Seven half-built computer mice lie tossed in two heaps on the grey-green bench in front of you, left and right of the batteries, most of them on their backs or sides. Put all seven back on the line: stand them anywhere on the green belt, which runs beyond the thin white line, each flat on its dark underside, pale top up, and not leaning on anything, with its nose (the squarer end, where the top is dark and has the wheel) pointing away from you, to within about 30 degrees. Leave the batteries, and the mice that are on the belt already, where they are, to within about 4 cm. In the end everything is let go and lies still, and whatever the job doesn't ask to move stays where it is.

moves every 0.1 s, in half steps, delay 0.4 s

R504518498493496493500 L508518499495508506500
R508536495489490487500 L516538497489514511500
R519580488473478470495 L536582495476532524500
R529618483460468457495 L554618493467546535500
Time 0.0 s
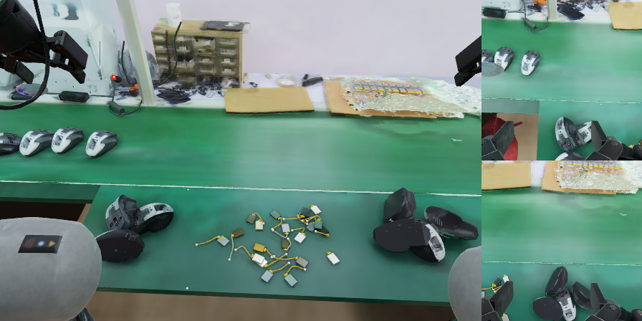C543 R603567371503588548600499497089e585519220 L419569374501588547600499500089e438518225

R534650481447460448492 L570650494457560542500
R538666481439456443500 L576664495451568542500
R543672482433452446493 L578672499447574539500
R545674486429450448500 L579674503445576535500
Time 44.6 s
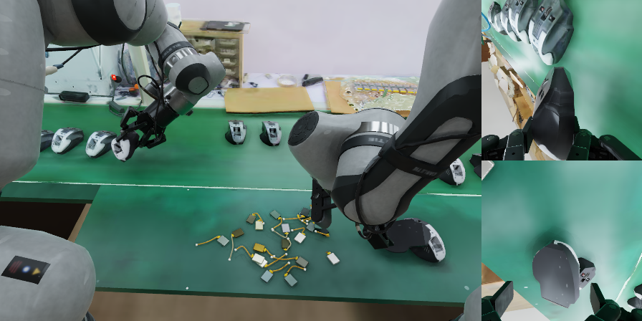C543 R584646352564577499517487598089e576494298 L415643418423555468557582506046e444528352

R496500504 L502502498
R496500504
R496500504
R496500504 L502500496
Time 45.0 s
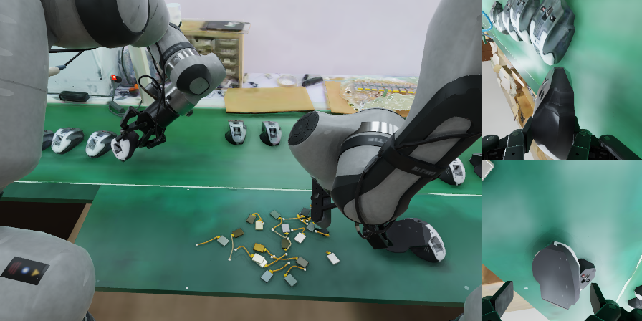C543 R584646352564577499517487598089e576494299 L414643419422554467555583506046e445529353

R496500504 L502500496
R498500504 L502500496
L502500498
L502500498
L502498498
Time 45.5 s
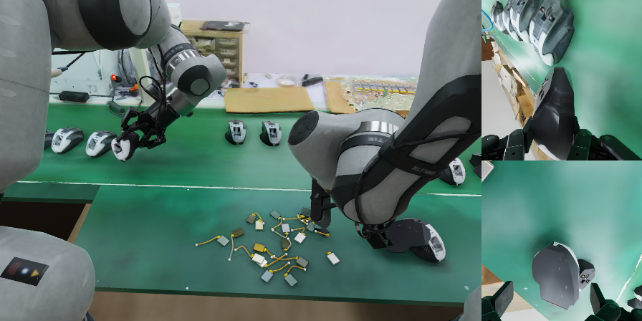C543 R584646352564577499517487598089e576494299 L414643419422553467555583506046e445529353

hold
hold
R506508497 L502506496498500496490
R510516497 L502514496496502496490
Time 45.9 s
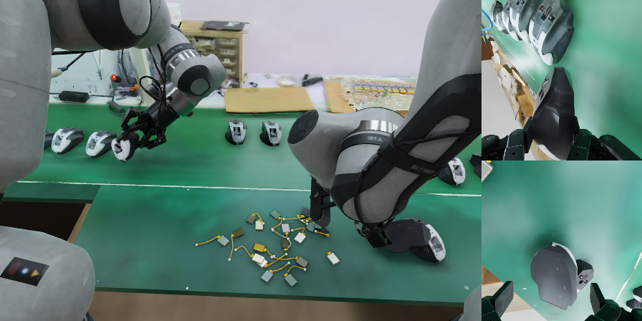C543 R584646353563577499517488598089e576494299 L415643419422554467555583506046e445530353

R526532498498500500500 L502528496496504494490
R538548497 L502540496493504493490
R546558494498500500500 L502546498493506493490
R547566490 L502550500495506492490
R541560488 L502542504497504492490
R533552491 L501532508499504492490
R522536494 L501520510499504494490
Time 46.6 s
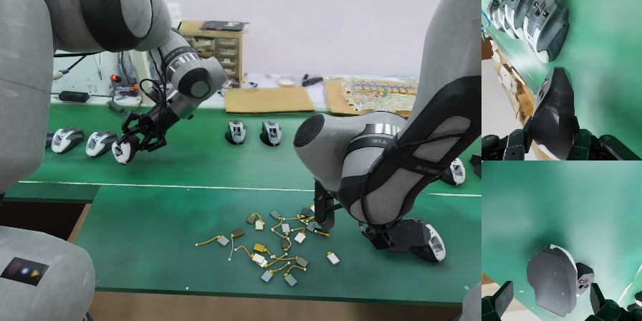C543 R587650353563578498516490598089e576495303 L415646417423553466555583504046e445531354

R514524501 L501512512501504494490
R506514503 L497506510501504494518
R502506504 L495500508501504494518
R500502504504502502460 L495500508499504494518
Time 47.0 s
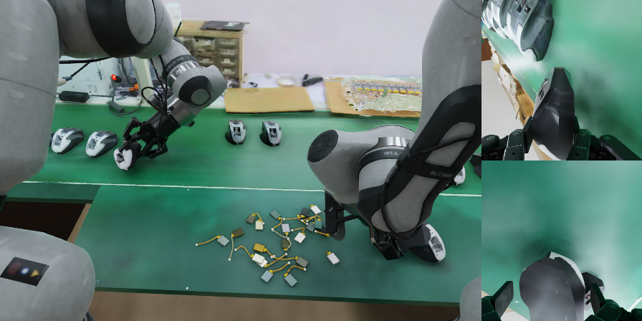C543 R594658351563578497515492598089e576498312 L415651416423553465556583502046e445533355

R500498504504502502460 L495502508499504494513
R500498504504502500460 L503502508499504494500
R500498502504500500460 L511504507499504494500
R500498502504500500460 L527504506499504494500
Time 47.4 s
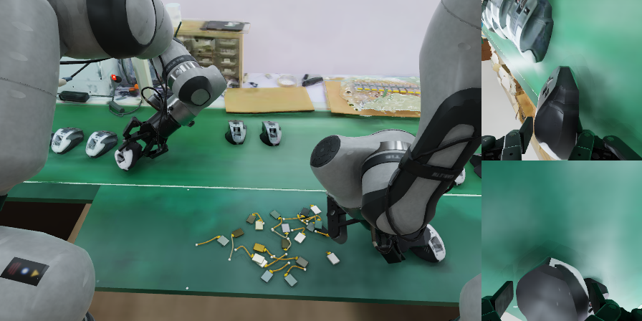C543 R595661351563578496516492598087e576499315 L415651417423553465556583502055e445533356

R500498502504500500460 L541504507499504494500
L553502508499504494500
L559502507
L561496507
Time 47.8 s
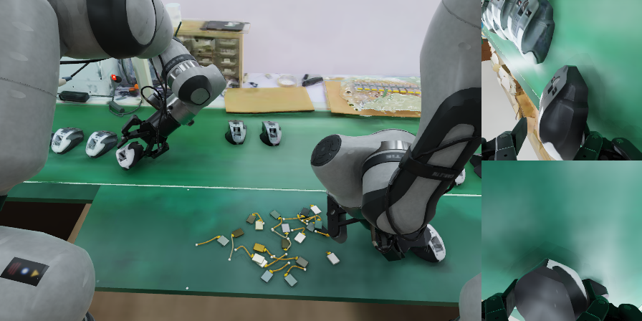C543 R595661351562578496516492598075e576499315 L415650417423554465556583502064e446533356

L559492507
R502484498 L557472507
R502468498 L553454506
R498434500504506502490 L553440506501498486500
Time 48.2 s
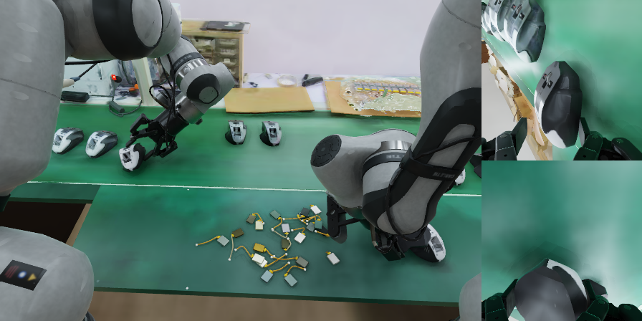C543 R595661352562578497516491598075e576499315 L422650418423555467558582502064e448534355

R494404501508512505490 L554430503502498474500
R481390510521532514490 L556428501504498455500
R469388517534548523490 L558430499505498441500
R458400524543568532490 L558442497508498431505
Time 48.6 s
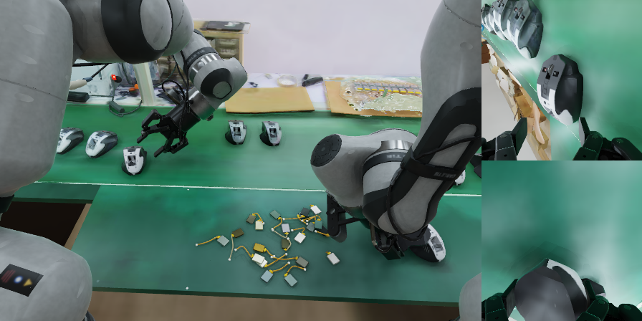C543 R594660352562578498516490598075e577499313 L430646419423555467558582502064e451533354

R448416527548584540490 L555452491512498425505
R440434531548596546490 L555466485514500425506
R435446534546602550490 L557474481514500425500
R433458534538608551490 L558480479514500427500
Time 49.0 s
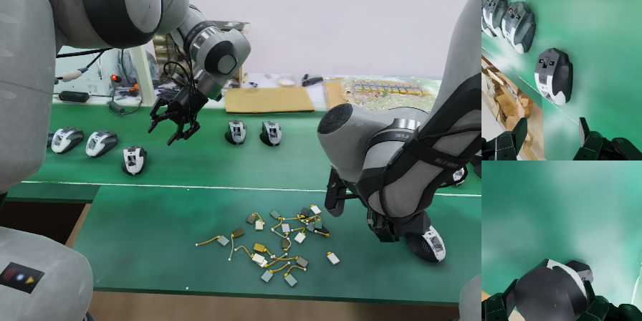C543 R590649357555584497535481592075e580494300 L441637421436569466572569505064e449527350

R431468536530610550490 L560482479516500428500
R429476536522612550490 L561484481516500428500
R427480542514612551490 L561484481518500430500
R424482545506614550490 L561482481518500430507
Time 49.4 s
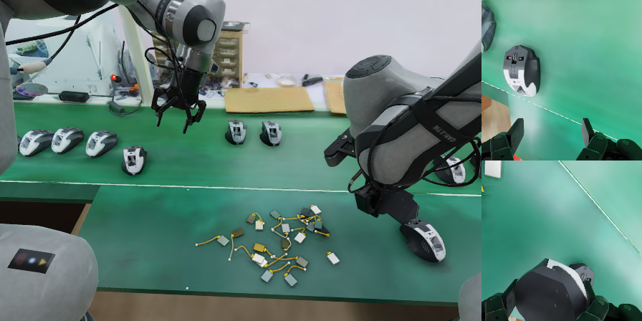C543 R582639364533594498577474558075e584492286 L451632422469589468592536511071e440516343

R418484547498614550490 L559480481518498432507
R414488550490612551490 L557478481518498432508
R412492552482610552490 L555476483520496434500
R412494554472608553490 L555474485520496434500
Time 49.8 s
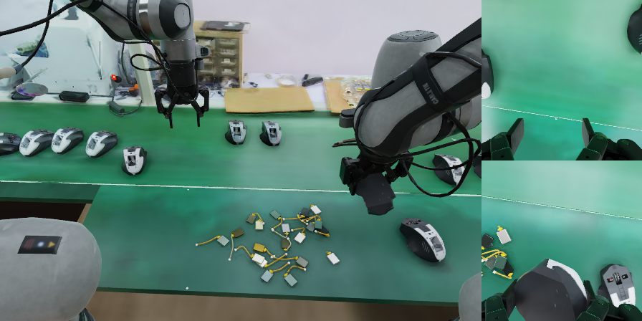C543 R573635370506600500600494502075e586491283 L462630422506596472599498514071e432510337

R410496554466608553490 L553474485521494436500
R408494552456604554490 L553474485519494438500
R404492552449600557490 L551476488519492438500
R400490553443596557490 L553478489519492438506
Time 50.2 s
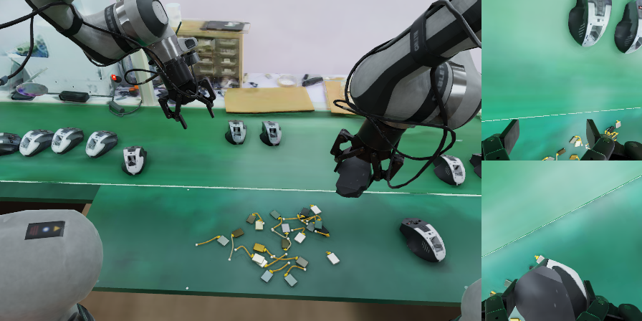C543 R564632377479598502582518445075e587492286 L473626422543588478590460515080e427508334

R400488557437592560490 L555482489517492436506
R398488557431588560490 L557482487514494435507
R399486559427586560490 L559482487514494433500
R401486561421580561490 L561484489513494439500
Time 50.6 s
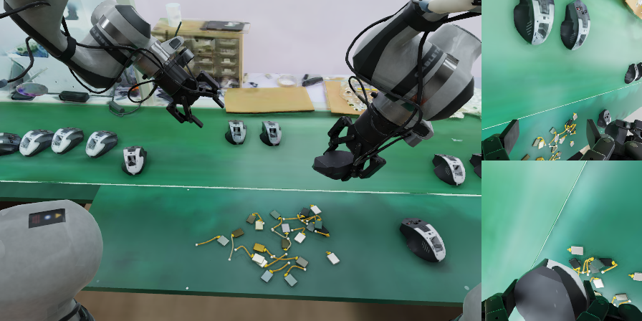C543 R555631385456590504534520408075e585493295 L483621422572568487569429513080e421508333

R403482561415576562490 L565488490511496445500
R405478562411570562490 L573498490507496463500
R405474566407564562490 L579506489504498476500
R405470566403558563490 L568506492503498488500
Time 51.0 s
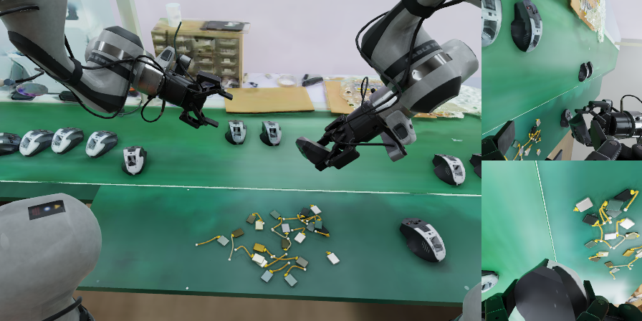C543 R544630392435576503484491402075e583495306 L493617422591540494541409509088e415512336

R403468567401552565490 L554510497
R405468564401544563490 L530512501
R407468562403536561490 L514512503503498506500
R422470551424524551490 L502512504503498508500
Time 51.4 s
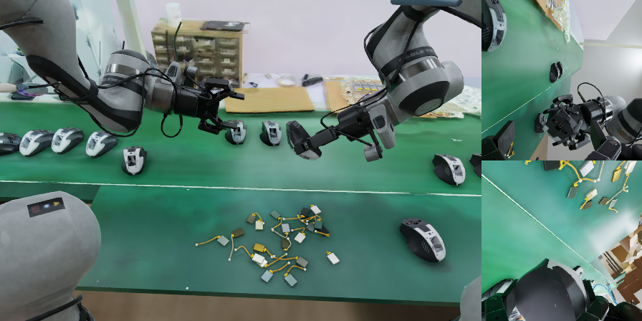C543 R534628399417556503459444428075e581500318 L504616421598520496520402506088e410518342

R436472544443516541490 L498512504503498508500
R450472530466508529490 L498512502501498508500
R460470522484504521490 L500512500501498508500
R465468515493500517490 L500514498501498508500
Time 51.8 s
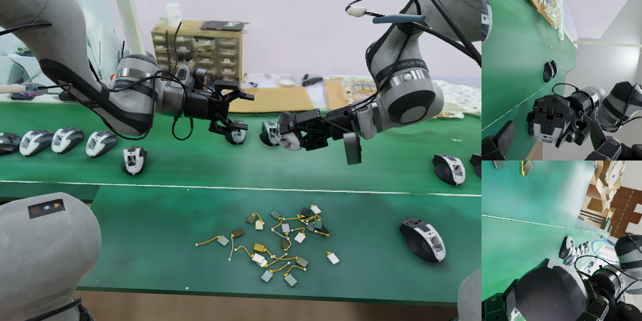C543 R525626406406535503466409475075e580508330 L509616420599517496517402506088e411520344

R467466511499500516490 L500514498501498508500
R469468509499500514490 L500514498501498508500
R468470507501500514490 L500514498501498508500
R470470507501500514490 L500514498501498508500
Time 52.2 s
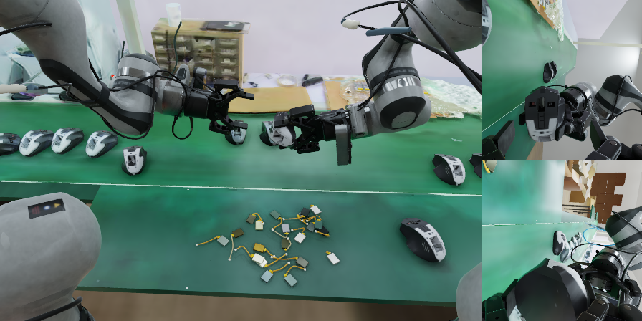C543 R521627409404527503473404495075e579512335 L509615421599517496517402506088e411520344

R468470507501500514490 L500512496501498506500
R468470507501500514490 L501508494
R468470507501500514490 L499506492
R468470507501500514490 L499504492
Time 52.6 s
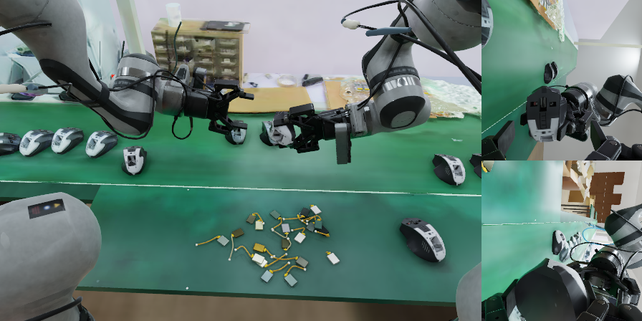C543 R521626410404526503473404496075e579512336 L509616421598517497518402505088e411520344

R470470507501500514490 L499504492
R474476504501498512490 L499504492
R484486503501498508490 L499502494
R490490503 L498500496
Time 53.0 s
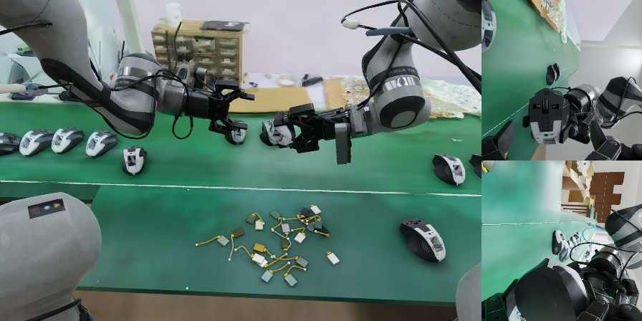C543 R521626410403526503474404496075e579512336 L509617422598519498519402505088e411520344

R492494505 L498498498
R492494503 L498496498
R492494503 L498496498
R492494503 L496496498
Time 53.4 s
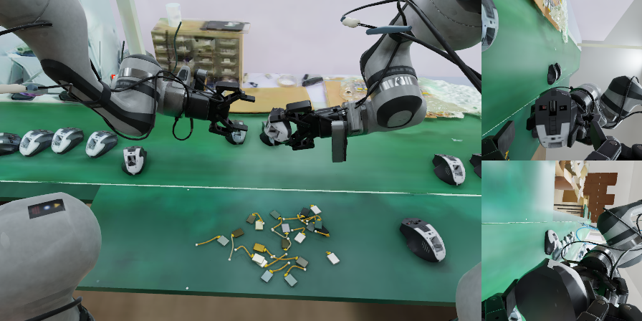C543 R518623410403522503478403495075e579513336 L510617421598519498519402506088e411520344

R492492503 L496496498
R492492503 L496498498
R492494503 L496498498
R494496503 L496498498
R494496503 L496496498
R496498500 L496496498
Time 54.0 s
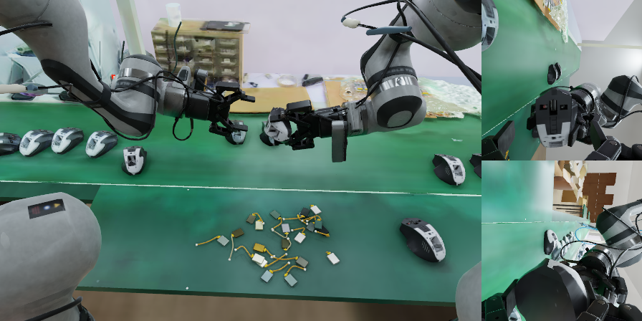C543 R518623410402522503478402496075e579513336 L510617421598519498519402506088e411520344

L496496498
L498496498
R498498500 L498496498
R498496500 L498496498
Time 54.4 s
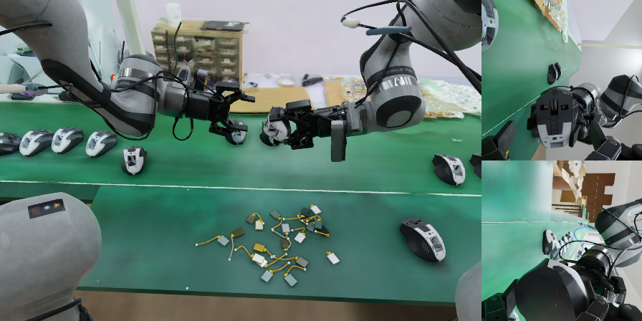C543 R518623411402521502479402495075e579513336 L510617421598519498520402506088e411520344

L498496498
L498496498
L498498498
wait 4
L510500499500502500500
L520502500498502502500
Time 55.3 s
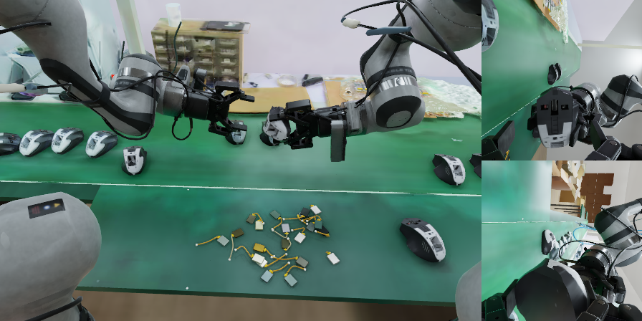C543 R518622411402520502480402496075e579513336 L509617421598520498520402505088e411520343

L544506502
L564512502496504504500
L579516505496504504500
L585518509
L576516516
L564516521494498499500
L546514522494496497500
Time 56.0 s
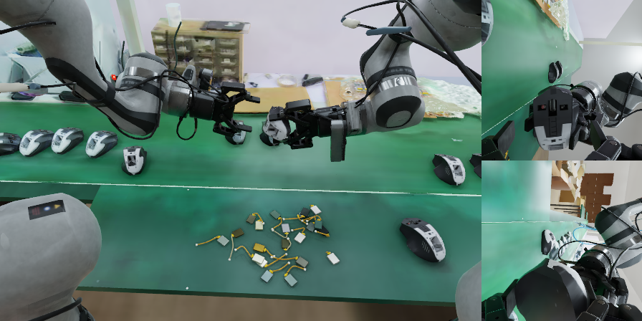C543 R518622411402520502480402495075e579513336 L514618419598521496521402504088e413520344

L532512525494496497500
L522510524494496497500
L516508525496496496500
L514508525496496496500
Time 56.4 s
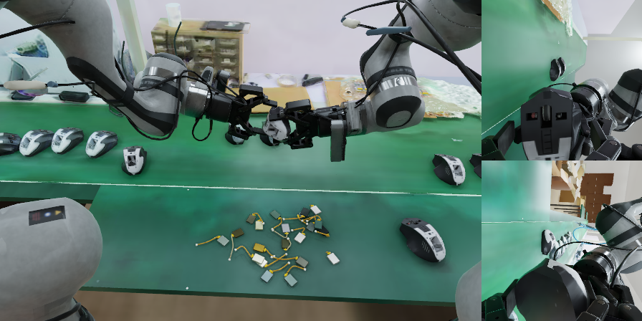C543 R518622411402520502480402495075e579513336 L524619417597524494524403503088e417520346

L514506523496498496500
L514506523496498496460
L514504523496498496460
L514506521496498496460
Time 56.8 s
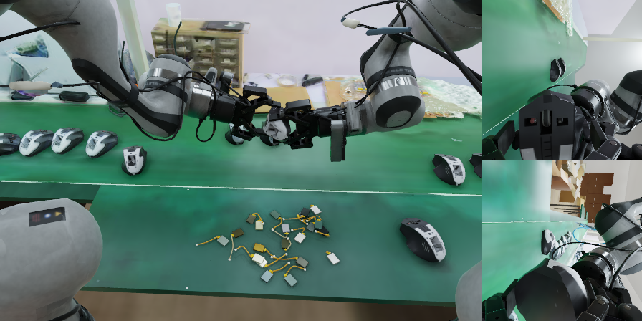C543 R518622411402520502480402495075e579513336 L526620418597524494524403504088e418521347

L514506521496498496460
L516504519496498496460
L515504517496498496460
L515504517496498496460
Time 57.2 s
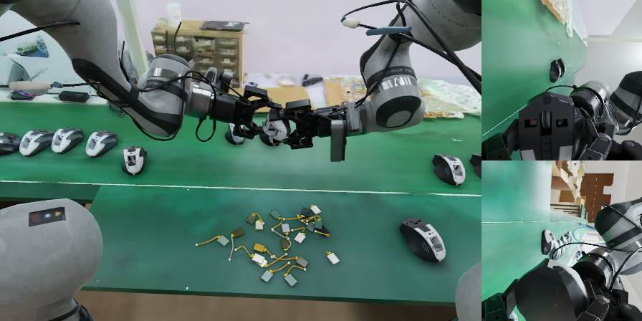C543 R518622411402520502480402495075e579513336 L525620418597524495524403504074e418521347

L515504517496498496490
L515504517496498496490
L515504517496498496490
R498502498500500500515 L515504517496498496490
